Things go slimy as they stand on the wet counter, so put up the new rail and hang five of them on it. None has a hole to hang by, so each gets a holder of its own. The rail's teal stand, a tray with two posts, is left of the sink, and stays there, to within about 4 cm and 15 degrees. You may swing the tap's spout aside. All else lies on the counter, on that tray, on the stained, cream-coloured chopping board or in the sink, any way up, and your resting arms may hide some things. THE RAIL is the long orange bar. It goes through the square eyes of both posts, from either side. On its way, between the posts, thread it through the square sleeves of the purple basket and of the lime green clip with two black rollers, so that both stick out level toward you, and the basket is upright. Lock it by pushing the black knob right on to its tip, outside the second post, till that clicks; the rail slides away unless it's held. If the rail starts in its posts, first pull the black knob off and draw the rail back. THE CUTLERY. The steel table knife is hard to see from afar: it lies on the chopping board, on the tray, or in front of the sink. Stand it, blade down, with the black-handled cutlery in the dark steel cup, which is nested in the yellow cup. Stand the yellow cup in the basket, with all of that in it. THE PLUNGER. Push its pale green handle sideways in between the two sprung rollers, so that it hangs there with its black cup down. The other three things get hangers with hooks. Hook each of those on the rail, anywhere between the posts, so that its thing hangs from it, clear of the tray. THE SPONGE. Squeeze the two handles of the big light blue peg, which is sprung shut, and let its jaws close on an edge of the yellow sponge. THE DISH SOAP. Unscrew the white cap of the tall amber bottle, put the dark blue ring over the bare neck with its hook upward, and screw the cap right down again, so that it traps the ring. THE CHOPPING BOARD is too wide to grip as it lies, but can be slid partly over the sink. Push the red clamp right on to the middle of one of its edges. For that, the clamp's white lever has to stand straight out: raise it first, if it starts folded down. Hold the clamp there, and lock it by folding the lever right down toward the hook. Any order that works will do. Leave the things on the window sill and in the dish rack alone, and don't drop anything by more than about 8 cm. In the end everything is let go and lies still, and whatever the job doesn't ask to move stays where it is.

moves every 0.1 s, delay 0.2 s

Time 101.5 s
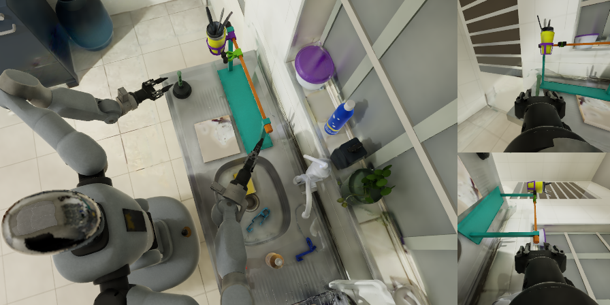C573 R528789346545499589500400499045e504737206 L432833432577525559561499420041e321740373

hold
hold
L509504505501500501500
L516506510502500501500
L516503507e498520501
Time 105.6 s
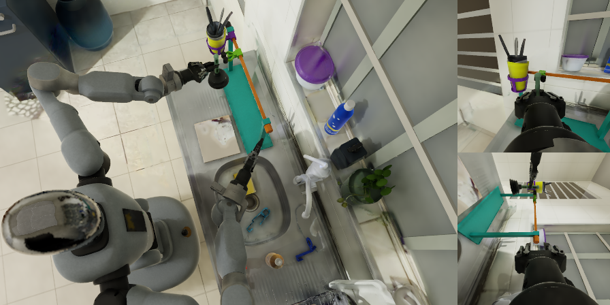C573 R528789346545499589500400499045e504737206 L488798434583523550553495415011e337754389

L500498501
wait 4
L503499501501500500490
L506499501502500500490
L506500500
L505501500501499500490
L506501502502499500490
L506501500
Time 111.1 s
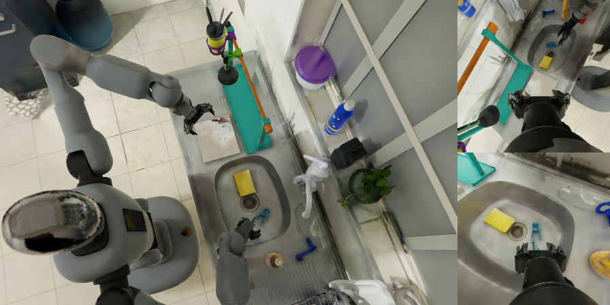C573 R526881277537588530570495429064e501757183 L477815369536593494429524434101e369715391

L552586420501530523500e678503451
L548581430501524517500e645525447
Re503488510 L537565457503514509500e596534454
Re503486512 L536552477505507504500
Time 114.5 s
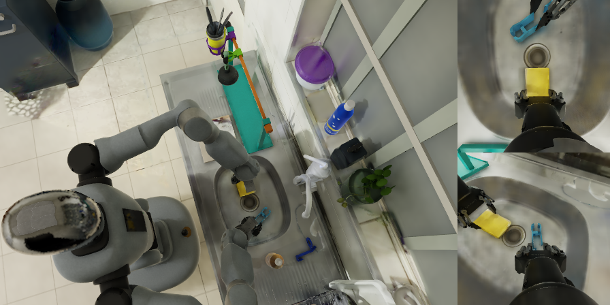C573 R532892282540586533569495428030e505754203 L514893329500600505404502472072e466745351

R501501499500500500481 L499502501500500500460
R501500499500500500481
R500500499500500500481
hold
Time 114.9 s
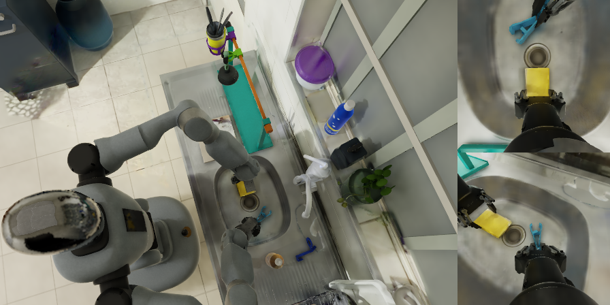C573 R532892281540586533569495428020e505754203 L515893329500600505404502472072e466744352

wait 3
L500482500500501499490
L500464500
L508450495498509491490
Re501495508 L512448488496516483490
R499482501e500481502 L506450486495520480490
R497465502 L503452486495522479490
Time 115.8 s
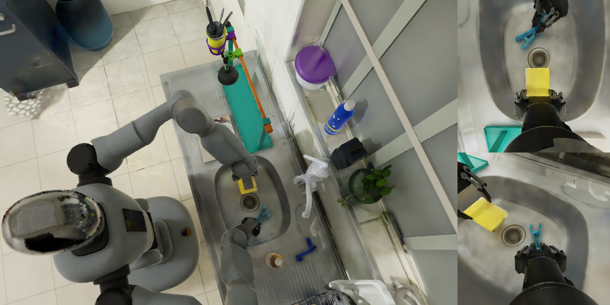C573 R532892281540586533569495428020e505753203 L518879330511599503403512481072e461732356

R488452510505499504490 L499455493495521478490
R475451516510497508490 L497456496495521478490
R469450518512496510490 L494460501496520478490
R465451519512496511490 L496460502496520477490e455493536
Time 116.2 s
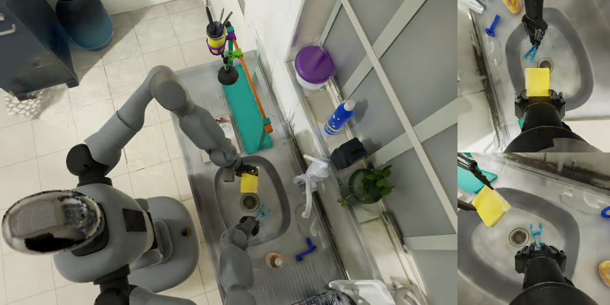C573 R528878283536586537571501429020e504743198 L522859327543590488411544510072e447718369

R465450520512496511490 L494463506495519477490e453501537
R465451520512496511490e487488466 L496462510494518477490
R466450520513496511490e486492467 L496464515494518477490
R465450520513497512490 L499463519493518476490
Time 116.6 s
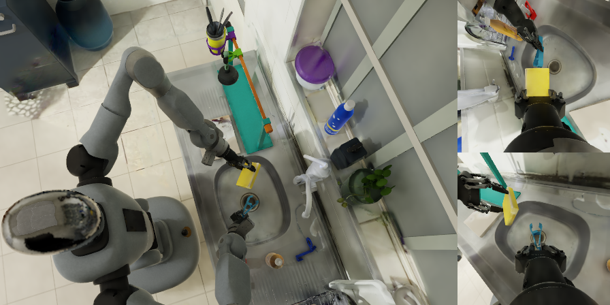C573 R513859290519583552573524436020e499734185 L521842328564568466438573530072e429715383

R465450519512497511490 L502480517496509487490
R465450520512496511490 L504495511500501497490
R480470513508497506490 L502497499
R497490505503500501490 L502497499
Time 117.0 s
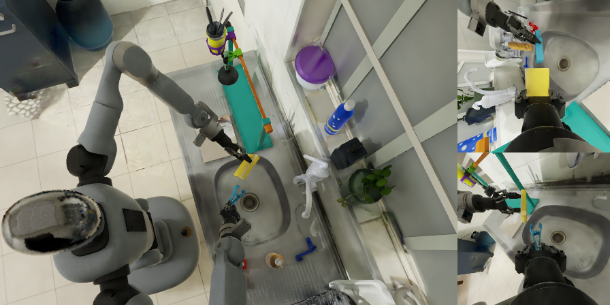C573 R497840298502574567570547446020e494731174 L520832334570549448464587533072e418719391

R501498501 L502497499
L502497499
L502497499
R501499501 L502498500
hold
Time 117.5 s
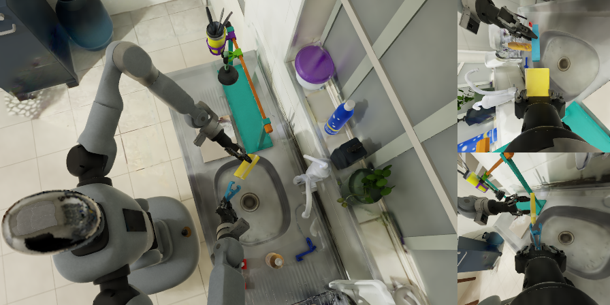C573 R494835300498571570569552449020e493730172 L520831333570549448465587534072e418719391

hold
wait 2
R500500503
R501499506
R502499506
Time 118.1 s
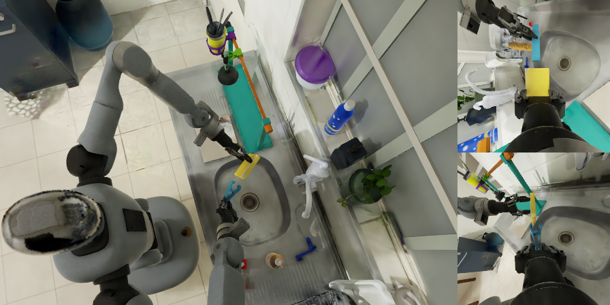C573 R494835300498571570569552449020e493730172 L520831333570548448465587534072e418719391

R502499507500500499490
R502499507500501499490
R501499506
R501499506
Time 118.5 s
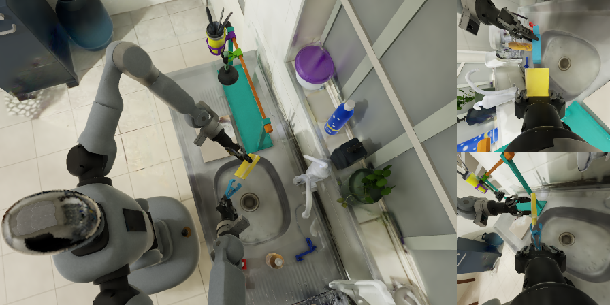C573 R495834303499571570569551449020e494730174 L520831333570548448465587534072e418719391

R503499507501500499490
R503499506
R503500505
R504499507
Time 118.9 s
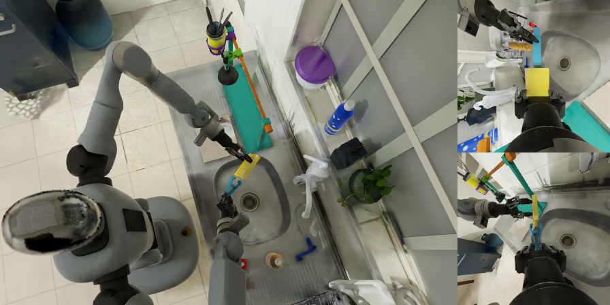C573 R495834305500571571569551449020e495730176 L520831333570548448465587534072e418719391

R504499506
R504499505
R505500505
R504499505
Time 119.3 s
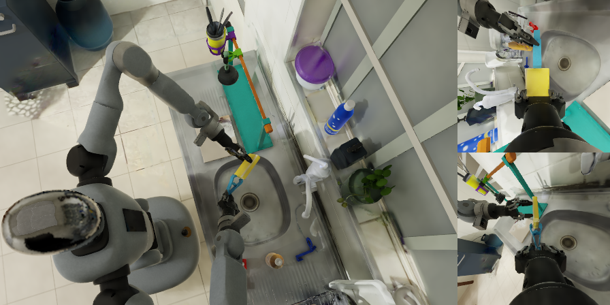C573 R497834307500571571569551449020e495730178 L520831333570548448465587534072e418719391

R503499506
R503499507
R502499505
R503499505
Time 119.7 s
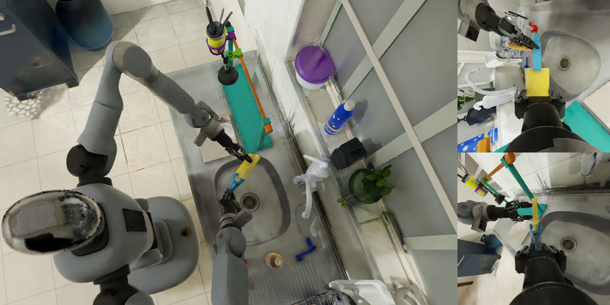C573 R498834309501571571569551449020e496730180 L520831333570548448465587534072e418719391

R503499506
R503499506
R501499503
hold
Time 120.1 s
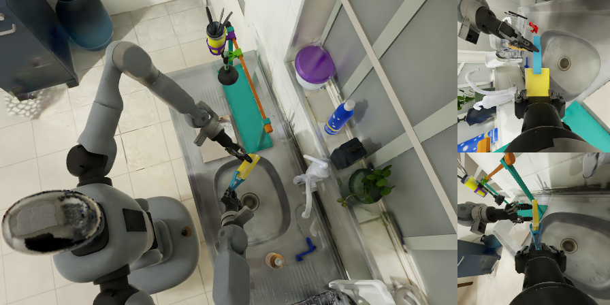C573 R500834311501571571569551449020e497730182 L520831333570548448465587534072e418719391

hold
hold
R500499501500500500540
R500500500500500500540
R500500500500500500540
